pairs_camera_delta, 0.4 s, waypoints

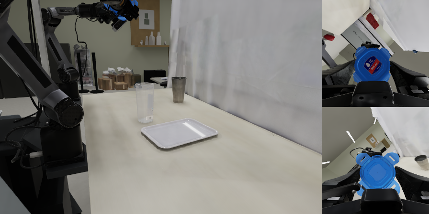R -146 -383 736, -4 -31 95, 76 61 23, 88. L -152 -382 743, 58 28 -76, 60 -78 17, 88. Camera 323, 0 -96 -29

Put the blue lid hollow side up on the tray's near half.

R: position x=+0 y=+0 z=-1 rotation rx=+0.0 ry=-0.1 rz=+0.2 grip=-5 | L: grip=+11
